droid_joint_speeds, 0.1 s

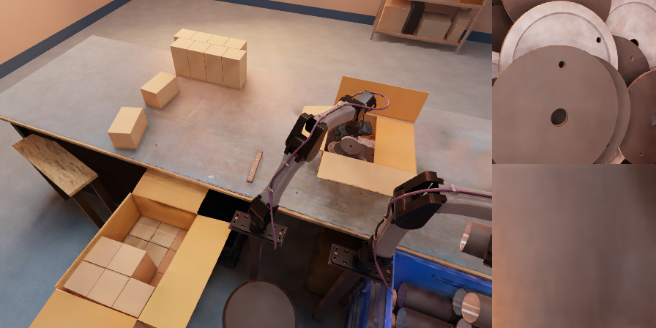R joints -85 85 88 -79 -21 15, 83 -479 227, 37 -19 -91, -91 9 -39, 92. L joints -28 126 118 -55 0 -48, 473 -60 138, 40 -21 -89, 27 -90 34, 92. Camera -488 50 975, 60 23 -77, 36 -93 0

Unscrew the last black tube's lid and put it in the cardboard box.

[-0.35, 0.11, -0.05, 0.05, 0.18, -0.34, 0.35, -0.04, -0.34, -0.12, -0.09, -0.11, 0.33, 0.00]
